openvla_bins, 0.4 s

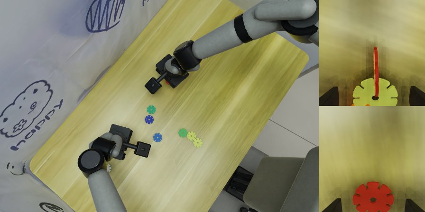R 38 -100 888, -7 25 97, -68 -72 14, 47. L -128 132 839, 9 22 97, -28 94 -19, 53. Camera 875, 0 -19 -98

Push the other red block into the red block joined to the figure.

128 128 128 128 128 128 135 129 126 129 128 128 128 153
